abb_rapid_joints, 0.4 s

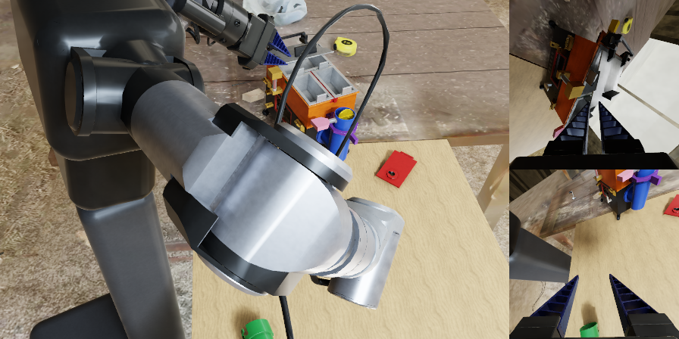R joints 10 -108 30 -115 18 -44 -10, 200 -262 168, 8 76 -64, 87 -36 -33, 59. L joints -65 62 -69 -144 21 89 -120, 403 114 240, 74 -6 -67, 63 40 66, 19. Camera -108 -718 895, 32 61 -73, 89 -46 0
T_ROB_R: MoveAbsJ [9.8,-108.1,29.7,-115.1,17.9,-43.6,-10.1], vmax, fine, tool0;
T_ROB_R: g_MoveTo 59.3;
T_ROB_L: MoveAbsJ [-65.0,62.2,-69.3,-144.0,20.9,88.8,-120.4], vmax, fine, tool0;
T_ROB_L: g_MoveTo 19.0;

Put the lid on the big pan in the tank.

T_ROB_R: MoveAbsJ [6.3,-105.7,29.8,-107.2,33.0,-54.0,-3.5], vmax, fine, tool0;
T_ROB_L: MoveAbsJ [-69.5,62.4,-69.4,-140.5,30.8,86.4,-111.5], vmax, fine, tool0;
T_ROB_L: g_MoveTo 19.5;
